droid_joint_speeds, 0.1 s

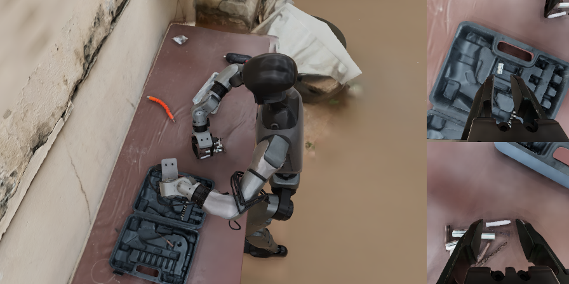R joints -73 -37 76 8 20 18 55, 229 1 16, -21 46 -86, 92 39 -2, 48. L joints -50 65 -33 6 -16 34 -68, 302 176 70, 14 -48 -86, -95 -30 1, 23. Camera 73 674 1119, 10 -55 -83, -98 -19 1

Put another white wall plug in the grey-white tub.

[0.02, -0.03, 0.00, -0.05, -0.01, 0.01, -0.05, 0.94, 0.00, 0.00, 0.00, 0.00, 0.00, 0.00, 0.00, 0.74]
